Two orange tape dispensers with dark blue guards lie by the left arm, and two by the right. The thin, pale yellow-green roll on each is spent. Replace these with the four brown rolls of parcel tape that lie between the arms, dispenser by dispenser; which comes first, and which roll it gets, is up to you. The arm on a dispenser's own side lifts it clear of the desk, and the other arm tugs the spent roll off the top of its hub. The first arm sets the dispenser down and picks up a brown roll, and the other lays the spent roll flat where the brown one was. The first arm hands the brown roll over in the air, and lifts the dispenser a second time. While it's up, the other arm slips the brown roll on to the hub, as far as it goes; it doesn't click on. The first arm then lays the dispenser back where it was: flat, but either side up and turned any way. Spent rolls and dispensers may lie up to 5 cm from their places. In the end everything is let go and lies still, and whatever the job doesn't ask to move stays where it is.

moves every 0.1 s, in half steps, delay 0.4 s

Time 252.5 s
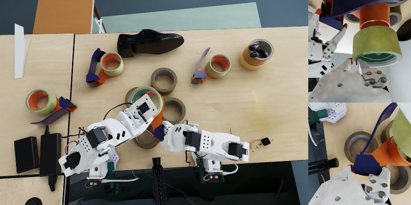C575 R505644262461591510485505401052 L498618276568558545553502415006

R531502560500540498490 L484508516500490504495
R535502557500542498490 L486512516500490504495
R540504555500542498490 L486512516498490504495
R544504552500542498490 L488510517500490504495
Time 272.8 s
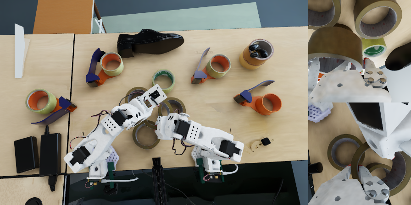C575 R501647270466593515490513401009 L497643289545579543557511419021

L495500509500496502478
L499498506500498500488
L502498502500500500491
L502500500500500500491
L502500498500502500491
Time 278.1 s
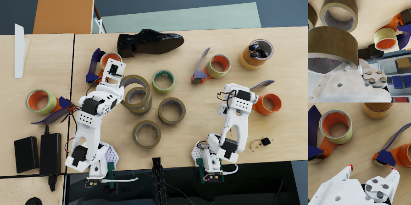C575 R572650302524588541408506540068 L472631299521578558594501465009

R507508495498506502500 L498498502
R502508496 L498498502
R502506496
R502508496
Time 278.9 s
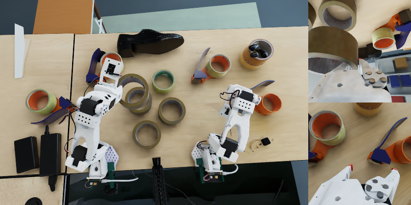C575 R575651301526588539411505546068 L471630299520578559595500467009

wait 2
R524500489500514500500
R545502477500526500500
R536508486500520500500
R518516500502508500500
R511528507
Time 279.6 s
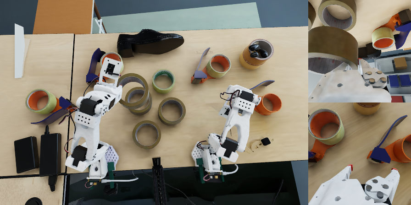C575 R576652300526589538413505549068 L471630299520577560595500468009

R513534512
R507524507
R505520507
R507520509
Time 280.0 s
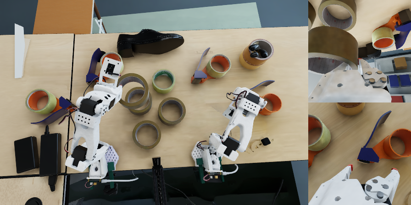C575 R582654299530589535419505558068 L471630299520577560595500468009

R507522507
R503516506
R503514506
R503514504
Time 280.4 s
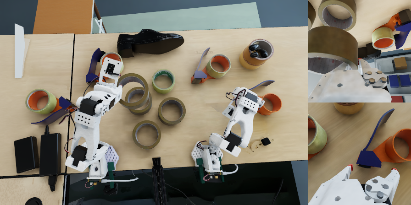C575 R584659300530589535419505558068 L471630299520578560595500468009

R503514504
R503514504
R503512504
R502508504
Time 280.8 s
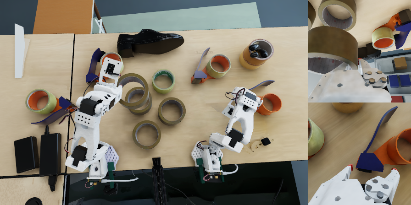C575 R585663302530589535419505559068 L471630299520578560595500468009

hold
hold
hold
hold
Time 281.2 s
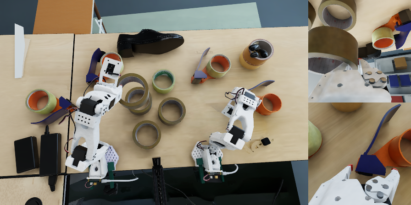C575 R586665302530589535419505559068 L471630299520577560595500468009

R506498499500498498460 L506498499500502500492
R511500493498498498460 L512496497502506498492
R509500495498500498460 L512498497502506500492
R502502496498500500460 L508498499
R502502496498500500460 L508496499502504500492
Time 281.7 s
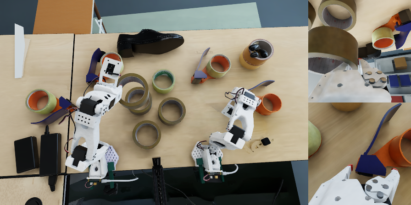C575 R586665302530589535419505559058 L471629299520577560595500468009

R502502496498500500460 L510498499
R504480502502500496490 L510498499502506500492
R507458507507498493490 L510498499
R503438504505500495490 L510496499
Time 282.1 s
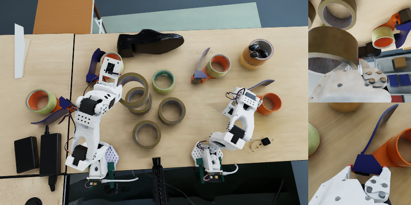C575 R587665302531588535419505559053 L471629299521577560595499468009

R501420506505500495490 L510496499502506498492
R503440508509498493490 L508498499
R487454508507490493490 L508500499
R471452511502484496490 L510498499
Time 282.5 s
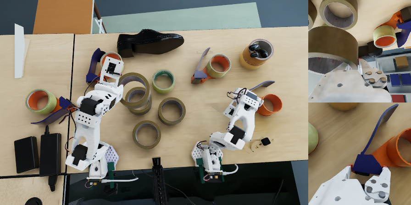C575 R587663301530590532419506559053 L472628299522577560594499467009

R457448519505476495490 L510498499502504498492
R449456522505468493490 L510496497502506498492
R441464519503466494490 L510496497502506500492
R435468518505464495490 L510496499502506498492
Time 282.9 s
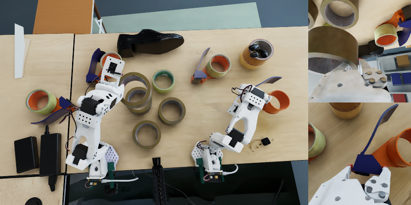C575 R586654301530589533418507557053 L473628299523576561594499466009

R430474516505460495490 L510496499
R430476514505458495490 L510498499502504500492
R428480509505458495490 L510498499502506500492
R429484507504458497490 L510498499
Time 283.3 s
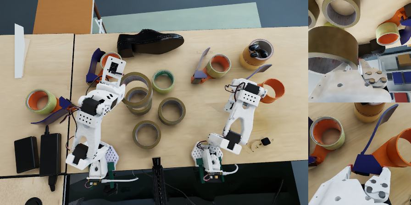C575 R575647305525589538409509540053 L474627299524575561593499464009

R429486501504458497490 L510496499502504498492
R428490497502458496490 L510496499502504498492
R429490491502458498490 L510496499504506498492
R431492488502458498490 L510498499502506500492
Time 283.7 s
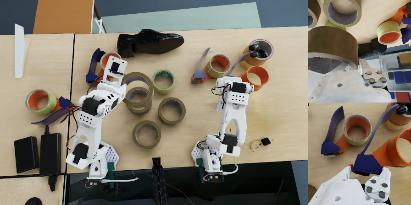C575 R561645308516589543401511513053 L475627299525575561593499463009

R433492484504458498490 L510496499
R434494480502458498490 L510496499502506498492
R436494476502458498490 L510496497
R439494474504458498490 L510498497
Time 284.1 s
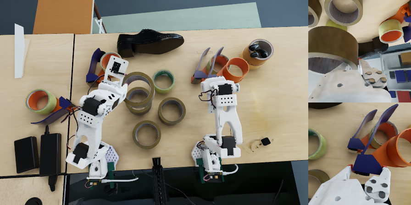C575 R547644307504589545402513484053 L476627299527574562592499462009

R441494469504458500490 L510496497
R444496465502458500490 L510496499502504498492
R446494463502458500490 L510498497
R449496459502458500490 L510500497502506500492
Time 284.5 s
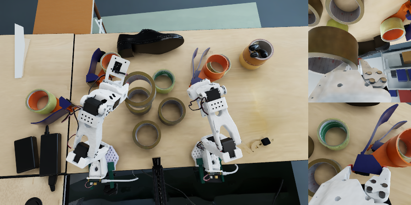C575 R532645303491590543413514454053 L477626299528574562592499460009

R451494458504458500490 L510498499502506500492
R453494456504458500490 L510496499
R457492453504458502490 L510498499
R460494451504458502490 L510498499502506498492
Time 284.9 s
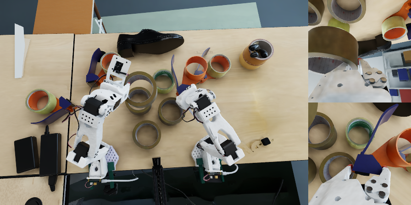C575 R522645296482590540427515433053 L478625299529573562591498459009

R462492449505458505490 L510498497
R466490450505458505490 L510498497502506498492
R470488450505460507490 L510498499
R475490455505466507490 L510498499
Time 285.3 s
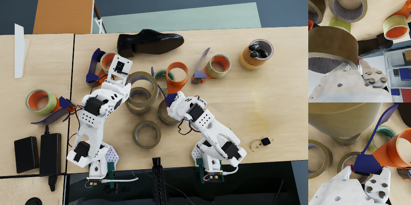C575 R513646287472590533449515415053 L479625299530573562591498458009

R484490470503476506490 L510498499
R487490474503480504490 L508498499502504500492
R487492472503478504490 L508500499
R489492474503480504490 L508500497500504500492
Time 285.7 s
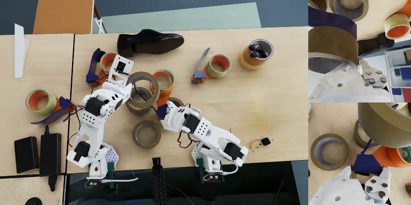C575 R506646277464590525474516405053 L480625299531572562590498457009

R494492483503488504490 L508500497
R496496485502490504490 L508502499
R496498483502488502490 L508502499500504500492
R496498483502488500490 L508502497
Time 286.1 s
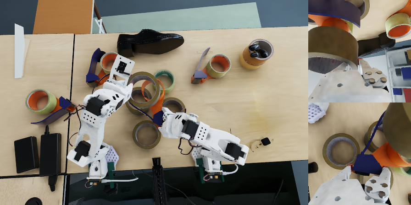C575 R504646272461590520487516402053 L480625299532572562590498456008

R496496483502488502490 L508502497500504502492
R497496488502492502490 L508504499
R499494494502494504490 L508504499498504502492
R498492496 L508504497
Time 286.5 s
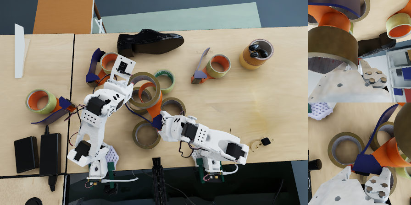C575 R503647269461590517494516401053 L481625299532572561590498455008

R498492498 L508502497
R498492498 L506502497
R496492498 L504502498
R496494498 L504502498
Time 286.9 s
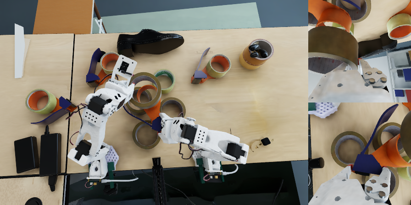C575 R503647268461591516497516401053 L481626299532573560589498455008

R498496498 L504502497
R500496500 L504502497
R498496500
hold
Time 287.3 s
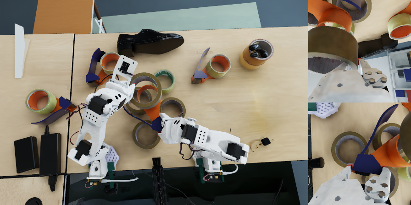C575 R503647267461591516497516401053 L482626299532573560589498454008

hold
hold
hold
L497506492509498491492
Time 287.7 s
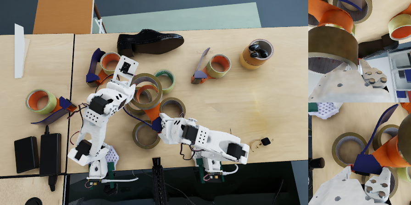C575 R503646267459590516498516401053 L482626299532574559589498454008

L492512483521496480492
L486522484521492480492
L485530492516490482492
L490526501509492491492
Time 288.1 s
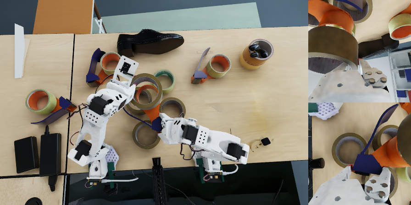C575 R503646267459590516498517401053 L482626299534572561589498454008

L496520503
L507512505500502500492
L513508506500504500492
L511506509
